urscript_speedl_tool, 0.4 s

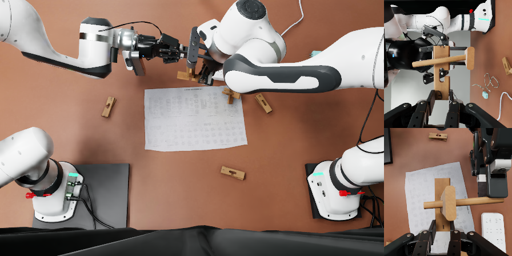R 43 826 470, -28 96 3, 11 0 99, 27. L -5 788 543, 99 0 -16, 0 100 -1, 27. Camera 1102, 1 94 33, 100 -1 0

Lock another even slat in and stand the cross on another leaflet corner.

speedl(in_tool([-0.001, 0.010, -0.023, 0.21, -0.11, 0.04]), a=5) # right
rq_move(255) # right
speedl(in_tool([0.004, -0.002, 0.002, 0.01, 0.01, -0.01]), a=5) # left
rq_move(255) # left
